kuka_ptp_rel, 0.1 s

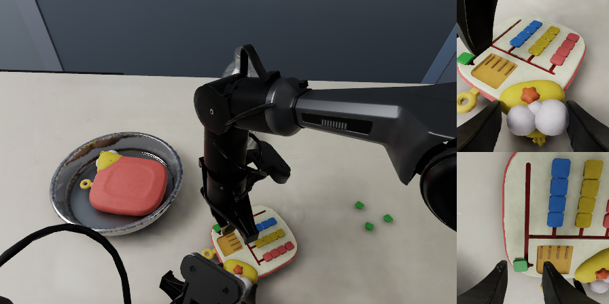R joints 50 124 -91 7 69 105, 271 0 49, -4 1 -100, -88 -47 3, 29. L joints -82 120 -33 -61 -53 5, 177 -20 25, 74 -44 -51, -50 -87 2, 56. Camera 0 7 509, 68 -2 -73, 3 -100 4

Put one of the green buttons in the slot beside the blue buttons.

R: PTP_REL {A1 0.00, A2 0.02, A3 -0.14, A4 0.00, A5 0.08, A6 0.01}
R: GRIP(29.2)
L: PTP_REL {A1 0.08, A2 0.00, A3 -0.01, A4 0.05, A5 0.02, A6 0.03}
L: GRIP(14.3)
